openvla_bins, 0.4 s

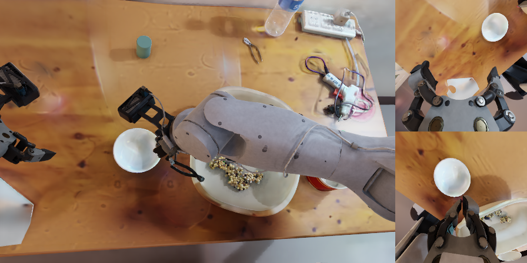R -79 24 803, -42 14 90, 61 -69 39, 2. L -318 -1 684, 22 -10 97, 74 66 -10, 121. Camera 874, 18 -35 -92

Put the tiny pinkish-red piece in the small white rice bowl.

106 131 135 131 124 122 0 128 128 128 128 128 128 255
